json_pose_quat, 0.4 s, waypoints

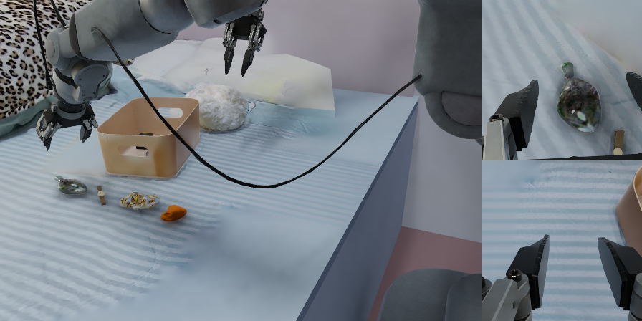R 460 -45 237, 0 55 -84, 100 0 0, 39. L 723 229 114, 54 -31 -79, -50 -87 0, 66. Camera -35 964 499, 40 -83 -39, -90 -43 0
{"right": {"position": [0.460, -0.045, 0.237], "rotation": [0.201, -0.678, -0.678, -0.201], "gripper": 0.039}, "left": {"position": [0.723, 0.229, 0.114], "rotation": [0.085, 0.913, -0.244, 0.316], "gripper": 0.066}}

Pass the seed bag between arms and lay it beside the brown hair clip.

{"done": true}
